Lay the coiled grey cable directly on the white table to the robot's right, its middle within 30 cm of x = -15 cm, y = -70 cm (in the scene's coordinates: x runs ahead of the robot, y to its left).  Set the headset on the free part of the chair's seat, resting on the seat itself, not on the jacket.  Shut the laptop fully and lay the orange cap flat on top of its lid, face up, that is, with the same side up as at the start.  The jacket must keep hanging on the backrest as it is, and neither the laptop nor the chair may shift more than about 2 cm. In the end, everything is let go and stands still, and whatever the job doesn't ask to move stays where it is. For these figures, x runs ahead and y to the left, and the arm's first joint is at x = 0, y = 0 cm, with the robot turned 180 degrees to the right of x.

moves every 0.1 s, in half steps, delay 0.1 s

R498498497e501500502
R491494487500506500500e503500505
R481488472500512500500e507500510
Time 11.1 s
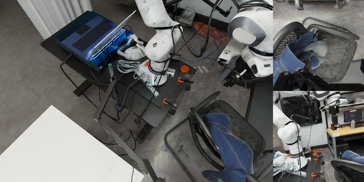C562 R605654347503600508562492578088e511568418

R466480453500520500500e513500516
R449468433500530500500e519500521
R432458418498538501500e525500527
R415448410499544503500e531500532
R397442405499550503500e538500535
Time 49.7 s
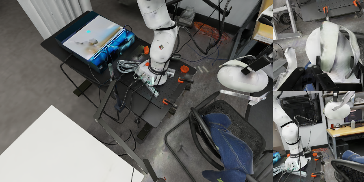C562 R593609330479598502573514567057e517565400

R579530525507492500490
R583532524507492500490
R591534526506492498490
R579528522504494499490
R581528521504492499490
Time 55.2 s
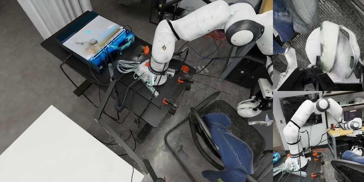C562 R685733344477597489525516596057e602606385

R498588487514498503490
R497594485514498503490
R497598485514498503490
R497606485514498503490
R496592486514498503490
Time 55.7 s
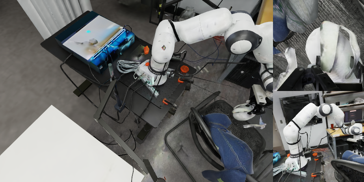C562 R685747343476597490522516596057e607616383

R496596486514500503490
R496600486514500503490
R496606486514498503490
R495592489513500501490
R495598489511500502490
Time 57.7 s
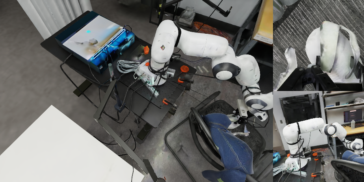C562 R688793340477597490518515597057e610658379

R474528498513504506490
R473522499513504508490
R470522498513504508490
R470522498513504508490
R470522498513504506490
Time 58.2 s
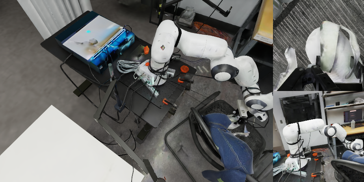C562 R688794340477597490518515597057e609661379

R468522499513504506490
R468522499513504506490
R468522499513504506490
R468522499513504506490
R468522499513504506490
R468522499513504506490
R468522499512504507490
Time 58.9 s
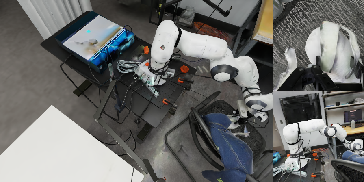C562 R688794340477597491519514597057e609661378

R469522501510502508490
R473522506505502508490
R476522507503500505490
R478522507
R478522507
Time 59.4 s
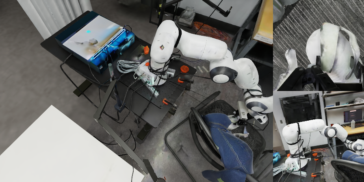C562 R687794339476597495520510597057e608662376

R478522507
R478522507
R478522507
R478522507
R478520507
R478520507
R478520507
R478520507
R478520507501500504532
R478520507501500504532
R478520507501500504532
R488514503499500503524
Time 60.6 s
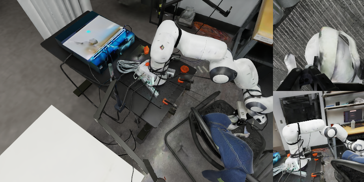C562 R685795340475597496520510598069e608663377

R496504501500500500515
R502498499500500500506
R508492497
R508492497
R508492497
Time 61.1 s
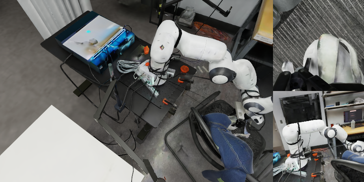C562 R683798340474596496520509598088e608664377

R508492497
R509492499
R509492499
R508492497
R521446498
R536402500498500497500
R546358501
R545326506498500497500
R525358512
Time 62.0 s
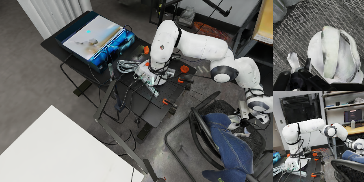C562 R689789339476597495520510597088e609658376

R499358524501496502500
R478360536503492501500
R456350546503488498500
R441336553504486495500
R445370543502488496500
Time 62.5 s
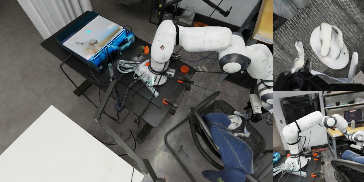C562 R693765342478597496517507598088e610637378

R434368548501488494500
R428366550502486492500
R424356555501482490500
R436382545500486493500
R431374545499486491500
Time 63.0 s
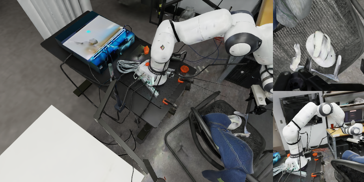C562 R686744349481598499510503599088e604611380

R426374551501484490500
R415366561501480490500
R400368573501476490500
R418400557499482491500
R409408562498482489500
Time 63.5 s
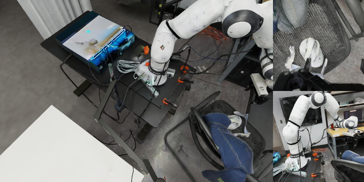C562 R675724359483599500500500600088e591591385

R410430559496482491500
R406442562497480492500
R408450563497480492500
R430460546495484492500
R430468546495486492500
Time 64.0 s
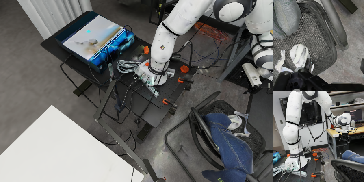C562 R662715370484599501490497599088e578578390

R428474547495484492500
R421480554493482493500
R436480545493486493500
R434484546493484493500
R433486547493484493500
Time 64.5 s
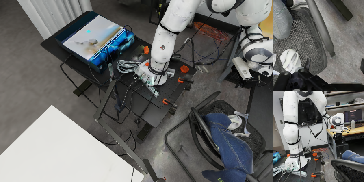C562 R650713380483599500482497598088e569572394

R426490551493482493500
R439488538493484493500
R437488542493484493500
R435488543492484491500
R428490550492482491500
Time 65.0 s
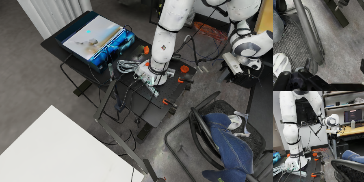C562 R639714390482598499474497597088e562569398

R440490540493484490500
R438490541493484490500
R437490542495484492500
R429492549495484492500
R444490542495486492500
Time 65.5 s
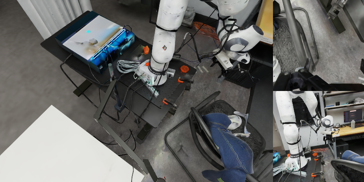C562 R627715400482598496465497594088e555566401

R443490545496488491500
R439490550496488491500
R432492557496488491500
R444492546498490489500
R443492547498490489500
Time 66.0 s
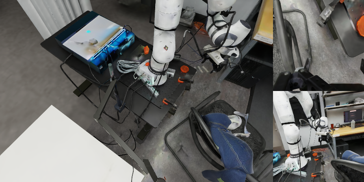C562 R615716409481598493455497589088e548565404

R441492548498492489500
R437494553498490489500
R447492547498492489500
R453492541498494489500
R462492532498496489500
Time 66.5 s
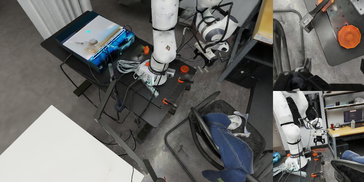C562 R605717418480598492448497586088e541564407

R467492529498496489500
R472494526498498489500
R477494523498500489500
R483494518500500488500
R487494516500502488500
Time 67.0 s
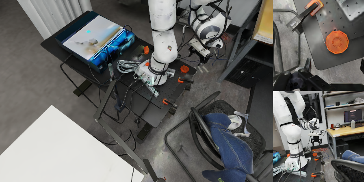C562 R597717424480598490444497583088e536564408

R490494514500502488500
R489494512498502489500
R490494514498502489500
R492492510498502489500
R497492507500504488500
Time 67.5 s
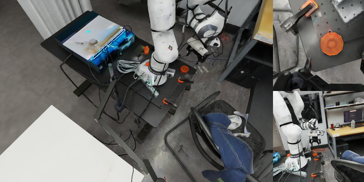C562 R595718426480598490442497581088e534564408

R502492503500504488500
R503492501500504488500
R504492502500504488500
R504492502500504488500
R506492501500504488500
R506494501500504488500
R506494501500504488500
R506494501498504489500
R504494502498504489500
R506494501498504489500
R504494499498504489500
R504492499498504489500
R504492499498504489500
R497522495497516492500
R488550489496528493500
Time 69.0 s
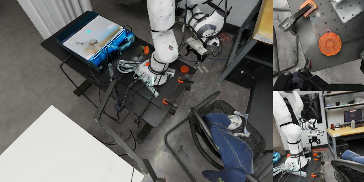C562 R594718427481598490442497581088e534564408

R484566487497534495500
R483578485496532498500
R488576486496526498500
R492570488496522498500
R496560493498518497500
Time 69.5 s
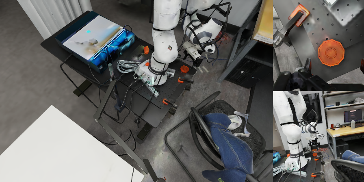C562 R590728424479597491455499590088e545565409

R501540497499512496500
R504532499498508494500
R509526499498506494500
R511522498500506493500
R512522500500504493500
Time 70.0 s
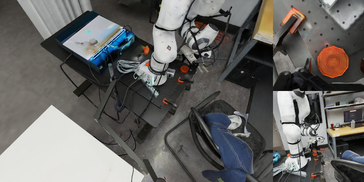C562 R587735424478597491460499592088e558568409

R512522500500504493500
R510522501500504493500
R509520503501504494500
R509514506501504494500
R510508508501502494500
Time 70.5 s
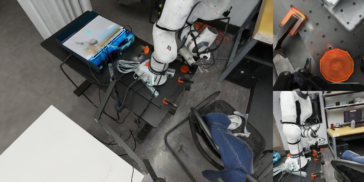C562 R587739422478597491461499592088e563570408

R513504508500502493500
R513500508500502493500
R512498507500502493500
R512498507500502493500
R512498507500502493500
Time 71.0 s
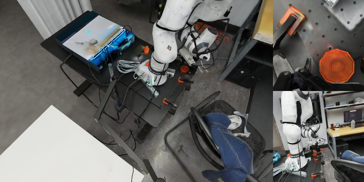C562 R587740423477597492461499592088e565570408

R510498508500502493500
R510498508500502493500
R510498508500502493500
R512498507500502493500
R512498507500502493500
R508498504498502494500
R507498503
R507498503
R508498504
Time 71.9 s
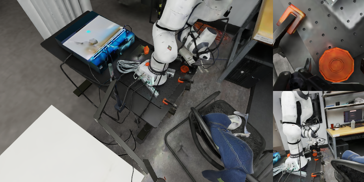C562 R588740423478597491461499592088e565570408

R507498503
R507498503
R504498502
R504498502
R504498502
R504498502
R504498502
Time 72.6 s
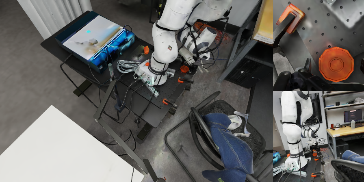C562 R588740423479597491461500592088e565571409

R503498501
hold
hold
hold
R500498500500500500460
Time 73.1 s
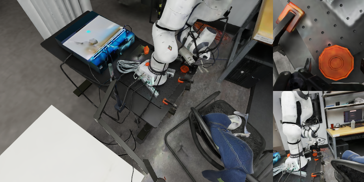C562 R589740423480598491461500592088e565571409

R500498500500500500460
R500498500500500500460
R500498500500500500460
R500498500500500500460
R497494499500500500460e489494498
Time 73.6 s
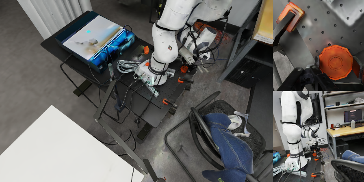C562 R589740423480598491461500592061e565570409

R497494499500500500460
R497494499500500500460
R497494499
R497494499
R497494499
R496494498
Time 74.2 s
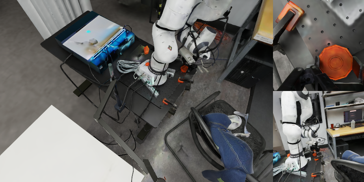C562 R589740424481598491461500592060e564570409

R501448494
R504400492
R512356485500500500490
R517328475499498498490
R519318459498502494490
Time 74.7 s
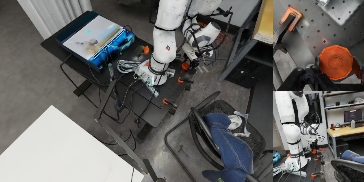C562 R590729425478597493464499593060e549566409

R518320450498508494490
R516330441501516494490
R518338436505522497490
R524346427506526498490
R528350419507526500490
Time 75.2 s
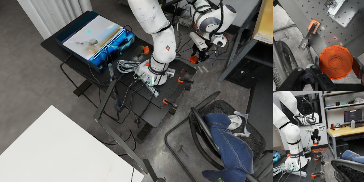C562 R594699415480598492475503597060e508568410

R531354413506528501490
R533356411504528502490
R533356411505530504490
R533356411503530505490
R525356407503534505490
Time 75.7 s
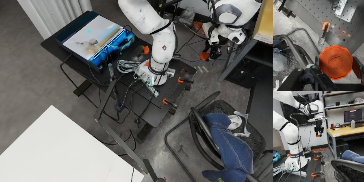C562 R598677400481598497494502600060e496573413

R518358404503536505490
R506362400503540505490
R495364398503544505490
R480370393503548505490
R471374390503550505490
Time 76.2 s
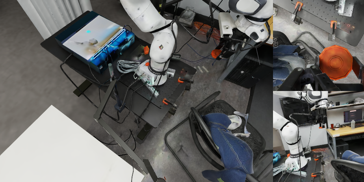C562 R599652383482598503518501598060e497573416

R462380388503550505490
R458382389504550507490
R455384388504550507490
R457384387504552507490
R457384384504552507490
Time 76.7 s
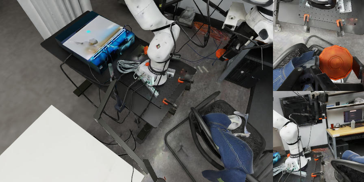C562 R591631364484598509548500588060e498573419

R459386383504552507490
R476418413505536508490
R493450442505522508490
R507478467504510509490
R511492481504504509490
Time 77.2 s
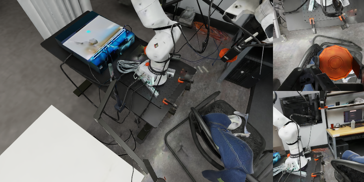C562 R582613348489598513571499571060e504570417

R507496486504500509490
R506496487504500507490
R506494487504500507490
R504494488503500505490
R504494488503500505490
R504494488503500505490
R505496489503500505490
R505496489503500505490
R507496488503500505490
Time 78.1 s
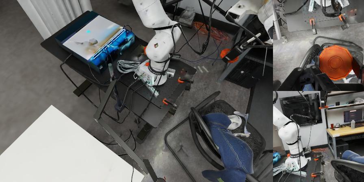C562 R582613347487598514572499570060e506569416

R505496489503500505490
R503496491
R503496491
R503498491
R503498491
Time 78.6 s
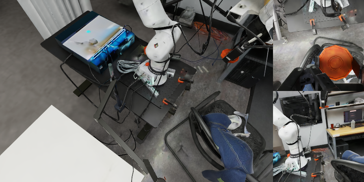C562 R583613347487598515572499570060e507569416

R503498491
R503498491
R503498491
R503498491
R503498493
R501498494
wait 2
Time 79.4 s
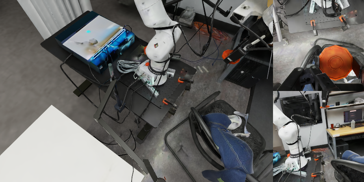C562 R583612345485598516572500569060e509568414

hold
R498500504
R498500504
R498500504
R498500504
R498500504
R498500504
R497500502e495502503
R491502497499502498490e497502507
R484502487500506500490e502502511
R473502477500512500490e507500514
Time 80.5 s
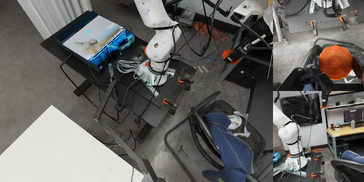C562 R583612345485598516572500569060e509568414

R461502466500518500490e516500521
R451502458500524500490e522498526
R441500450500530500490e529498529
R433500446498534501490e537496531
R424498442498536501490e544496531
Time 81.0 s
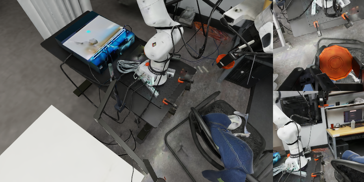C562 R574612339487598517581500558060e511568417

R415498441498540501490e551496531
R406498440500544500490e558494526
R397498441500546500490e565494522
R388498442500550500490e570492516
R379498448499552498490e576492510
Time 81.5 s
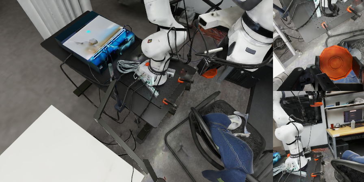C562 R555611329491598519594502533060e518568423

R372498455501554497490e578492502
R366498464501556497490e579492493
R361500471499558496490e578492484
R358500484499560496490e577492478
R354500493498562494490e574492470
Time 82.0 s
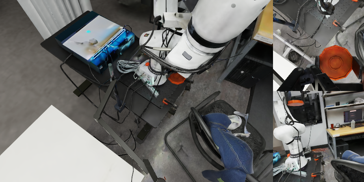C562 R526610324497598521600504497060e530567425

R350500505498562494490e570492461
R351500517498562494490e566492454
R351502528497562495490e560494449
R353502542497562495490e552494444
R358502553496562493490e544494440
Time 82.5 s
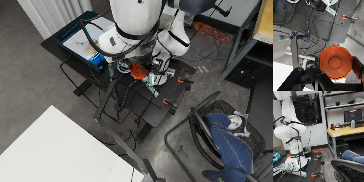C562 R495610331505598521590504457060e542566420

R361502562494560494490e536494438
R368502572494560494490e528494436
R375504580495558496490e520496436
R386504585493556497490e513496436
R395504588493554497490e507496438
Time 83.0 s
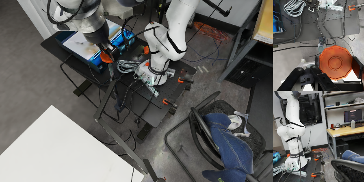C562 R469610349514597517567504426060e548565411

R405504591493550497490e502496441
R415504592493548500490e497496445
R423504591493546500490e492496448
R432504586493542500490e488498453
R440504580491538501490e486498457
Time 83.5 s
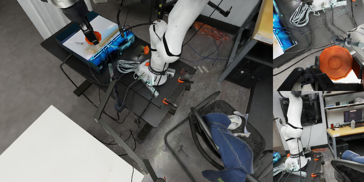C562 R454610371519597512539504408060e549565403

R449504572491534501490e483498463
R455504563491530501490e484498468
R460504552492526503490e483498470
R467504541492520503490e484498475
R472506526492516503490e487498480
